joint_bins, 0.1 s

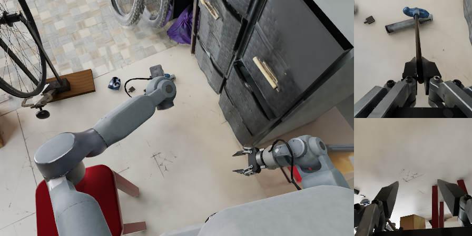R joints -91 61 40 122 154 23 79, 256 -183 242, 16 52 -84, -96 29 -1, 59. L joints -2 -68 58 -74 -121 18 -55, 634 25 244, 48 -8 -87, 3 -99 11, 8. Camera 114 81 1194, 37 -8 -93, -21 -98 0

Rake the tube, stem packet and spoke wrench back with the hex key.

128 128 128 128 128 128 128 150 128 124 127 133 128 125 125 0
